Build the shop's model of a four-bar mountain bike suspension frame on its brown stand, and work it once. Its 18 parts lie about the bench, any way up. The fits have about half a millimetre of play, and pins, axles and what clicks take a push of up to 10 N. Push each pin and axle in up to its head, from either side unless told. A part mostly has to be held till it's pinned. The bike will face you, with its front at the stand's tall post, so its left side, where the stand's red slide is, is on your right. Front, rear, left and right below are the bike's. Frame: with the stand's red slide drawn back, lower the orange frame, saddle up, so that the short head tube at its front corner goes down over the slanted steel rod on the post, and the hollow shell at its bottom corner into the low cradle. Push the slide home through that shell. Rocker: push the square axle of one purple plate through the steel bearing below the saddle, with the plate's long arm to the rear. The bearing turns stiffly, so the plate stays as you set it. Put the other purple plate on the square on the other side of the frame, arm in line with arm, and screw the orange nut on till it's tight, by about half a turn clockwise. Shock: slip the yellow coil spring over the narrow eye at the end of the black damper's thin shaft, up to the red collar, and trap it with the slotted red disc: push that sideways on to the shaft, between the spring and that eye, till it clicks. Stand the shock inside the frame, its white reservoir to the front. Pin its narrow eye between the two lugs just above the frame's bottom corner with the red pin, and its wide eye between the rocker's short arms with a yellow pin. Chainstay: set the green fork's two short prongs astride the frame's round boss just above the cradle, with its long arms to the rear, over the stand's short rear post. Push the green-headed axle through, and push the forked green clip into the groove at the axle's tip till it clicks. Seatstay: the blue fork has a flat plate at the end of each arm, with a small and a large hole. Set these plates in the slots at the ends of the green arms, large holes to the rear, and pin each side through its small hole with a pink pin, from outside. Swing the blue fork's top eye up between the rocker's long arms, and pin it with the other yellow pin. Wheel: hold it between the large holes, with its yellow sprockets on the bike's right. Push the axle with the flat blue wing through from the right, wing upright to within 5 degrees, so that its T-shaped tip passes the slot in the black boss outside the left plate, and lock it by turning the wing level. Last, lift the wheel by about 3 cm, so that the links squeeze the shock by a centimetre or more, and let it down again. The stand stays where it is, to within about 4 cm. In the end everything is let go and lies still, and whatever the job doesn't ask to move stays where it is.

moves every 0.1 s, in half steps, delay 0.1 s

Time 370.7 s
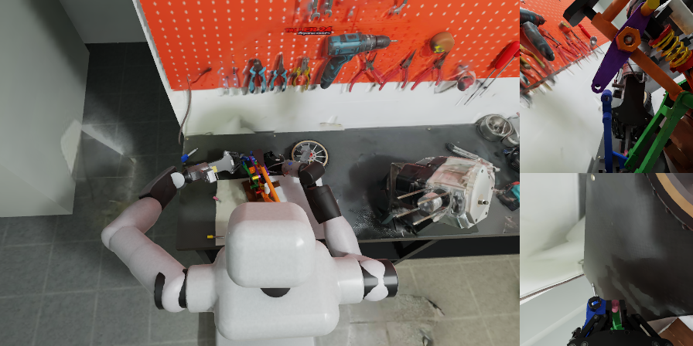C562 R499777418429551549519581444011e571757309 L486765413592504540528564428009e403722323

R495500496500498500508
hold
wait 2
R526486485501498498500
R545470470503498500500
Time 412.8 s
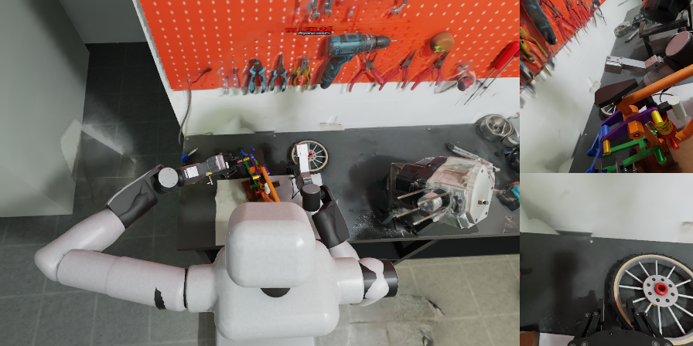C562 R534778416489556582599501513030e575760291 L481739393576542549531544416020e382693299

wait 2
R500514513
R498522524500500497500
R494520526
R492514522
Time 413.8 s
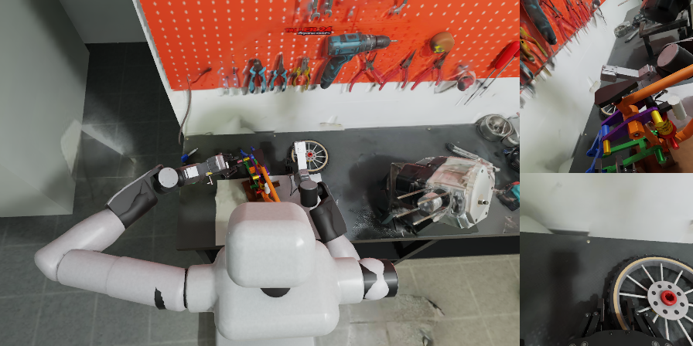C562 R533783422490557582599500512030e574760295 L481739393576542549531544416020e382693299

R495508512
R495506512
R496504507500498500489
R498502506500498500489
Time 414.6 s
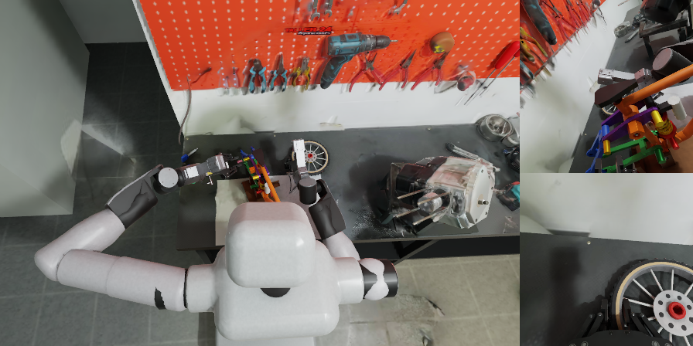C562 R533785424489557581599500513020e573759298 L481739393576542549531544416020e382693298

R500500500500500500481
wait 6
R500482500 L475514508491496495500
R500464500 L452530517484492492500
R497448503 L438542521481488492500
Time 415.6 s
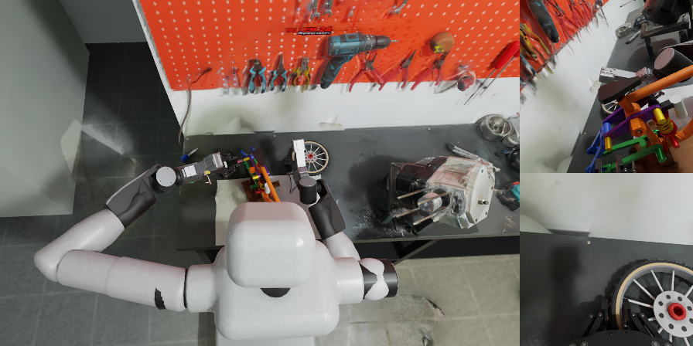C562 R533782424489558581599500513019e573759298 L477741395576542549534538414020e382693298

R496462505 L461530512488494495500
R489456504500500510490 L461528512489494494500
R482442500499498517490 L453534516488490490500
R478424505502500520490 L441544521485488490500
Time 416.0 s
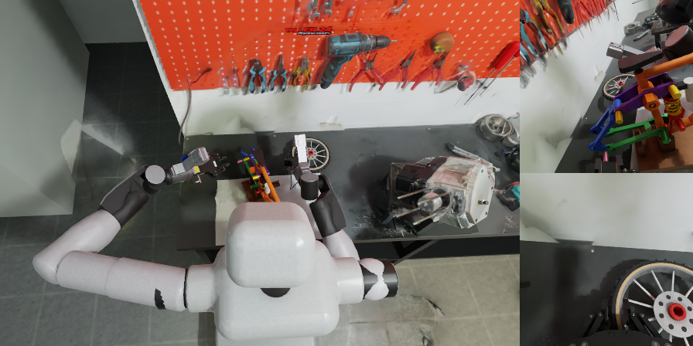C562 R531775424487558580599504513019e571759300 L469746398576542550541529413020e382694297

R486450504500500513490 L463530511488494495500
R483452504500500516490e499496520 L463528513491492495500
R479442503499498520490e498494524 L455532517489490491500
R481430507499498520490 L442544520488488493500
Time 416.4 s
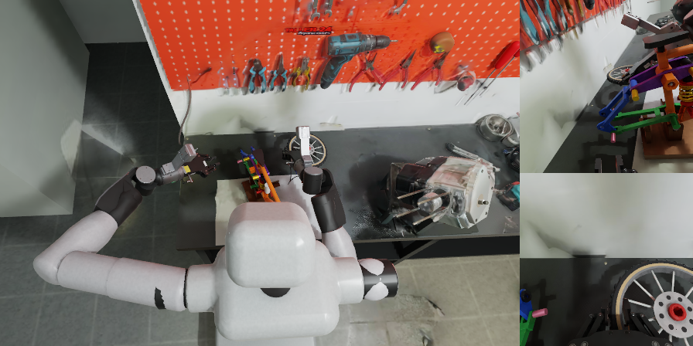C562 R527763424477557579597519514019e568759303 L457753402575541552549518415020e382695297

R488452508501500514490 L465530510493494496500
R482456509500500516490e498494522 L465530510494494495500
R478452505498498522490e497492526 L455532517492490491500
R483440512501498521490 L442544520489486494500
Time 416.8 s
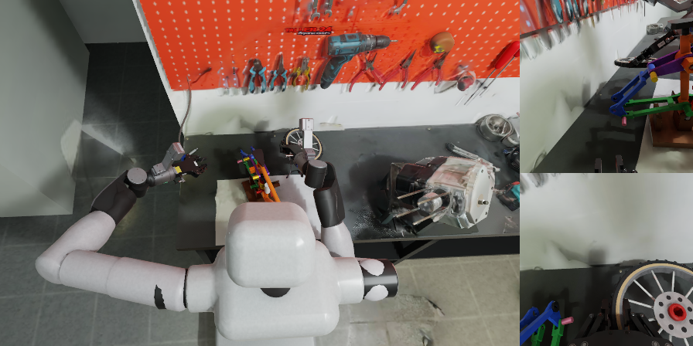C562 R523755425470555578594530514019e565758307 L449758405573541554555513417020e382696298

R488460508500500513490 L467530512493492496500
R484462507499500514490 L468528510495492496500e503518503
R476456506498498522490e498492524 L456534516495490493500e505522507
R474450510498498524490e504490529 L443542518494488492500
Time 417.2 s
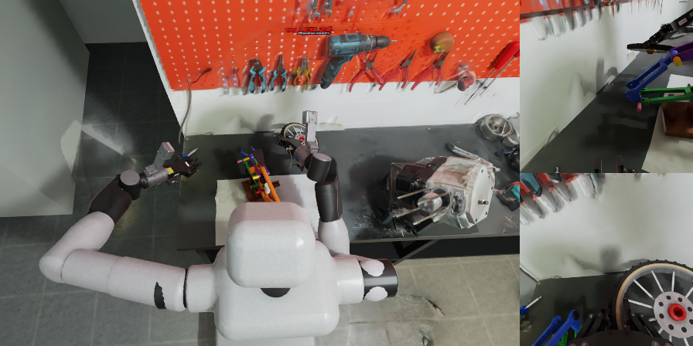C562 R518745426460551576588546515019e561757311 L438765408570540559562506422020e383699300

R492470509500500510490 L467530512495492496500
R487470510500498513490 L469528513497492497500
R475462508496496520490e496490523 L456534518498490496500
R474456510495498525490e498488527 L443544518497486497500
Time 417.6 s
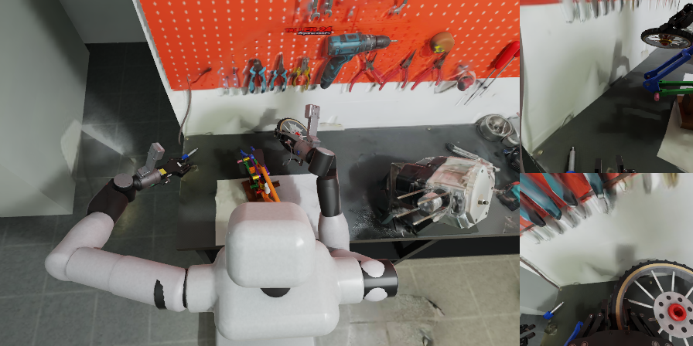C562 R516740427455548575583554515019e560755314 L431770412567539563567503426020e384701302

R490472510498500512490 L465530510497492497500
R485474509497500513490 L467528512498492499500
R474464507496498520490e502488523 L456534518500490500500
R468458507494496523490e512486526 L445542519498488499500
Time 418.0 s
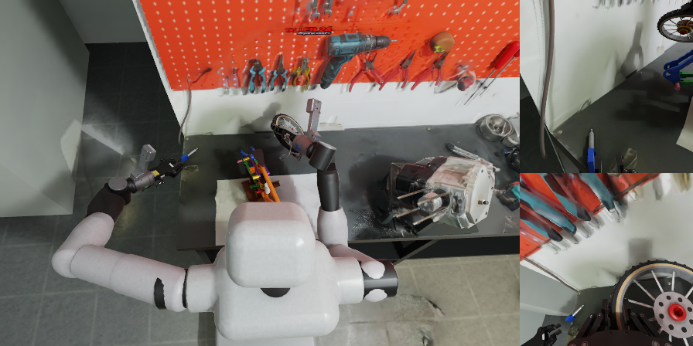C562 R510732428446543572573567514019e559753319 L420777415562539568574501432020e385705304

R486478507497498510490 L467528512498492499500
R475468508496498517490 L492512504
R458454507491496529490e495486525 L504500501
R446444505489496535490e495482527 L504500501
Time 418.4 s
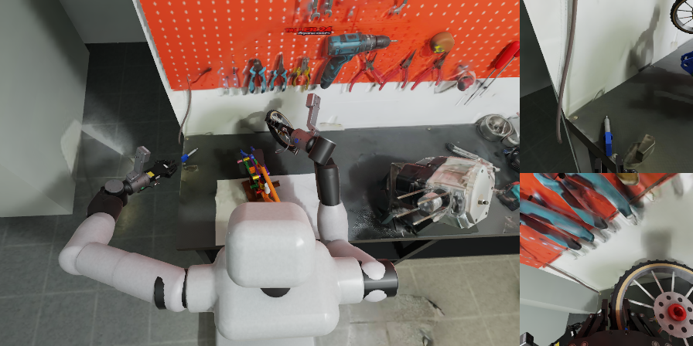C562 R506726429439539569563576512019e559752322 L415781417560540570576500435020e387707306

R451452506489498529490
R448456501487496531490
R443456494486496535490e489490514 L504500501
R447468495485496534490e504494508 L504500501
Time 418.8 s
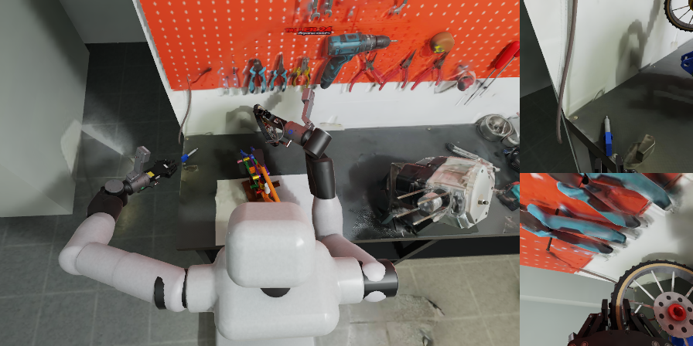C562 R495717430429529565542590506019e555749326 L415781417560540570576500435020e387707306

R455482494488494527490
R473490498492498516490
R473496495491496521490e516502500
R471502497490494525490e528504500
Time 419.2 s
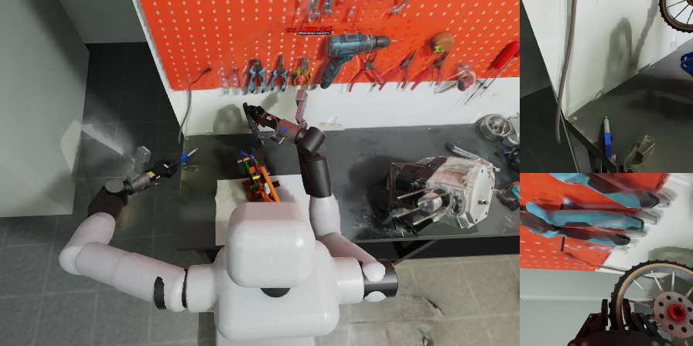C562 R487712429423520561524597499019e554748327 L416781417560539570576500435020e387707306

R483516499491496514490
R490516502494496511490
R493514505495494512490e533498504
R495516503495494512490e543496507
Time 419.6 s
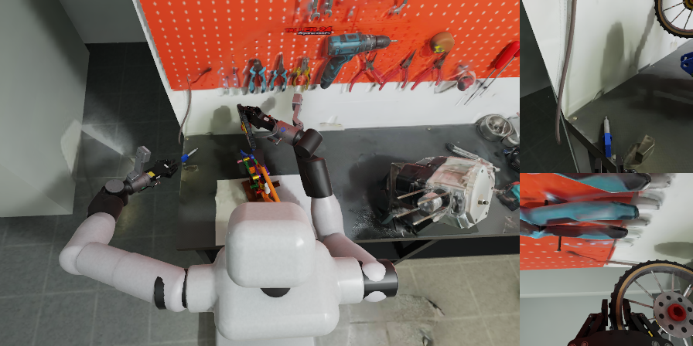C562 R483714429419513557512599494019e557749326 L416781417560539570576500435020e387707306

R501520506498496506490
R498516506496496507490
R495514503495496509490
R497510503498498506490e529494506
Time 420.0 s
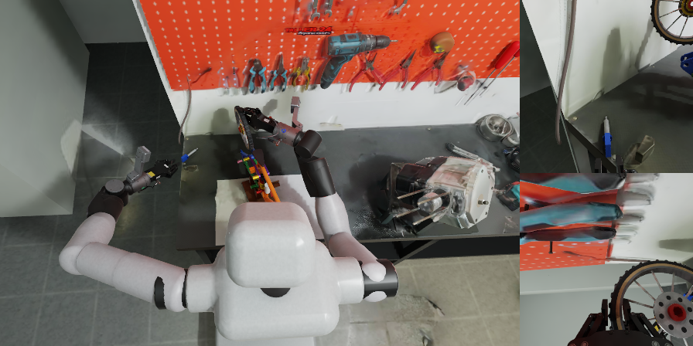C562 R483717430416509553505600491019e563749327 L416781417560539570576500435020e387707306

R497504500e529494509
R503506503
hold
hold
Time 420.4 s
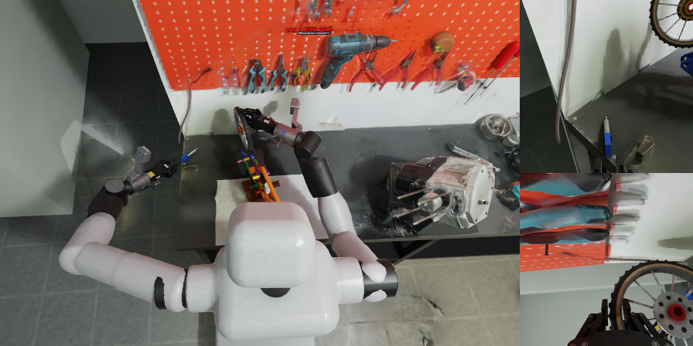C562 R482718430415508553504600491019e566748327 L416781417560539570576500435020e387707306

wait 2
R499500502
R500502503
R500502503e516494506
R500502503e518494507
R500504503
